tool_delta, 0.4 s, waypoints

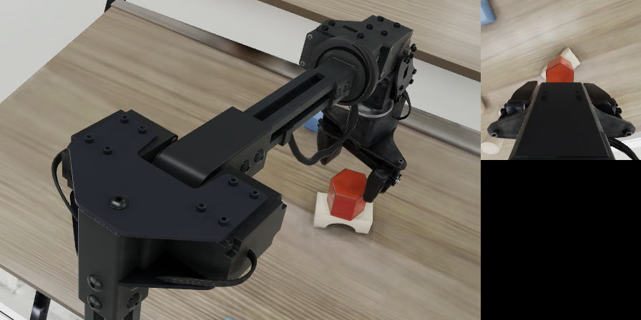R 112 487 363, -2 100 -3, 65 -1 -76, 51. Camera 583, 0 79 61, 100 0 0

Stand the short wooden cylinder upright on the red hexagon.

R499490490500498499501
